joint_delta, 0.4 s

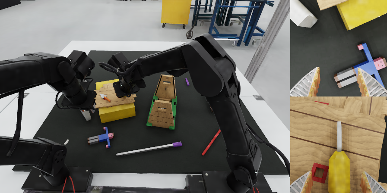R joints 53 125 94 -25 14 18, 366 118 95, 52 28 -81, 49 -87 1, 43. L joints -19 59 44 -55 -5 -14, 209 231 137, 32 -1 -95, -8 -100 -1, 35. Camera -208 -4 563, 76 3 -65, 4 -100 0

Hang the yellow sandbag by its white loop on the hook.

R493518508526494496501 L500500500500500500499
